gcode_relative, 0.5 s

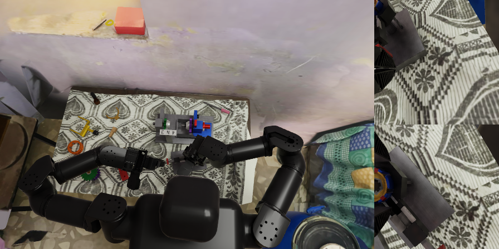R 276 -18 86, -2 0 -100, 46 89 -1, 64. L 249 133 73, 11 -49 -86, 32 84 -44, 0. Camera 68 15 1243, 32 1 -95, 6 -100 1

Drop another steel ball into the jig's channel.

T1 G91 G1 X0.4 Y-0.6 Z-0.1 A-0.2 B0.0 C30.0 S64.0
T2 G91 G1 X-2.8 Y92.5 Z2.2 A10.6 B2.9 C2.3 S13.3
